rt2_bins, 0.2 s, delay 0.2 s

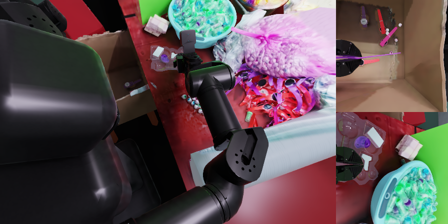R 438 283 59, 19 74 -64, 97 -24 0, 0. L 7 484 -101, -1 -22 -98, -100 7 -1, 3. Camera 153 -173 751, 16 33 -93, 90 -44 0

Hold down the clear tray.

0 128 128 128 128 128 128 254 128 129 128 128 129 128 174
